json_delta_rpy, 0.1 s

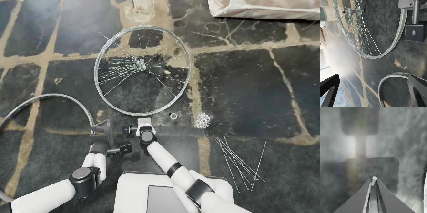R 417 168 27, 13 20 -97, 98 14 16, 8. L 350 264 283, 78 4 -62, -62 0 -78, 89. Camera 220 6 941, 34 8 -94, 6 -100 -7

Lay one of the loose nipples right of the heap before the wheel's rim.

{"right": {"position": {"x": 0.2, "y": 1.5, "z": -1.2}, "grip": 0.05}}
